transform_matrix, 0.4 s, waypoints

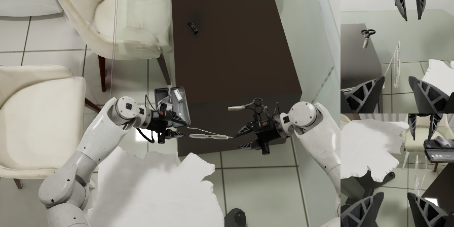R 424 -224 109, -8 74 -67, 100 9 -2, 40. L 487 -21 93, -7 -81 -58, -100 9 0, 39. Camera 72 13 1181, 40 1 -92, -3 -100 -2
right matrix: -0.048 0.996 -0.078 0.424 0.666 0.091 0.740 -0.224 0.744 -0.016 -0.668 0.109; gripper: 0.040
left matrix: -0.047 -0.996 -0.071 0.487 -0.576 0.085 -0.813 -0.021 0.816 0.002 -0.578 0.093; gripper: 0.039

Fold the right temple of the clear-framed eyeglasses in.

done
